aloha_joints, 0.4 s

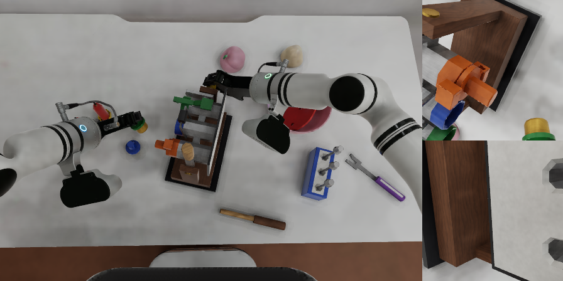R joints 41 106 -115 -54 82 40 206, 462 -22 115, 37 62 -69, 17 69 70, 20. L joints -13 -95 116 103 -40 -55 130, 379 145 130, 48 -37 -79, -10 88 -47, 17. Camera 149 3 782, 27 -3 -96, -1 -100 3
[-0.232, -1.664, 2.019, 1.797, -0.706, -0.959, 2.267, 0.30, 0.714, 1.847, -2.001, -0.947, 1.423, 0.707, 3.597, 0.34]

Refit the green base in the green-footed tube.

[-0.499, -1.599, 1.782, 1.369, -1.316, -1.199, 2.102, 0.00, 0.714, 1.848, -2.002, -0.946, 1.425, 0.712, 3.597, 0.00]
